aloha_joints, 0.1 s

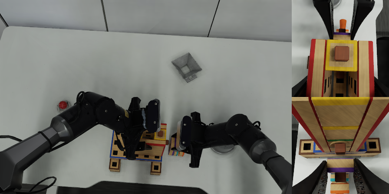R joints 18 95 -47 54 47 -110, 251 -83 118, 0 64 -77, 100 0 0, 31. L joints -39 96 -70 -29 51 66, 250 1 175, 1 -51 -86, -100 -2 0, 63. Camera 28 -14 943, 40 4 -92, 9 -100 0
[-0.672, 1.677, -1.222, -0.501, 0.895, 1.154, 0.63, 0.311, 1.658, -0.824, 0.943, 0.827, -1.927, 0.31]

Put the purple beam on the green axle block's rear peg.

[-0.674, 1.682, -1.219, -0.488, 0.897, 1.155, 0.23, 0.308, 1.642, -0.838, 0.927, 0.845, -1.918, 0.00]
